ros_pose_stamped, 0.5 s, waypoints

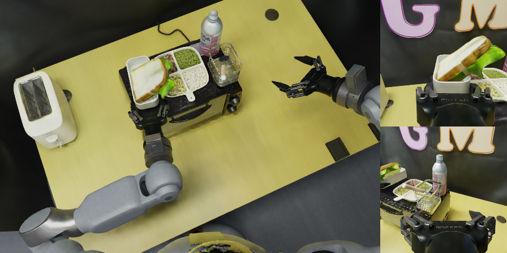R 536 -263 341, 63 60 -50, 69 -72 1, 101. L 519 139 257, 94 16 -29, 16 -99 0, 74. Camera 84 35 1249, 31 -2 -95, -7 -100 0
right_pose: {position: {x: 0.5356, y: -0.2634, z: 0.3406}, orientation: {x: -0.803, y: -0.324, z: -0.465, w: 0.185}}
right_gripper: {position: 0.1012}
left_pose: {position: {x: 0.5193, y: 0.1394, z: 0.2566}, orientation: {x: -0.801, y: -0.066, z: -0.593, w: 0.049}}
left_gripper: {position: 0.0736}

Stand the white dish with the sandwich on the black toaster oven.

right_pose: {position: {x: 0.5354, y: -0.2634, z: 0.3405}, orientation: {x: -0.803, y: -0.323, z: -0.465, w: 0.185}}
right_gripper: {position: 0.1018}
left_pose: {position: {x: 0.5264, y: 0.1484, z: 0.2358}, orientation: {x: -0.798, y: -0.095, z: -0.591, w: 0.073}}
left_gripper: {position: 0.0331}
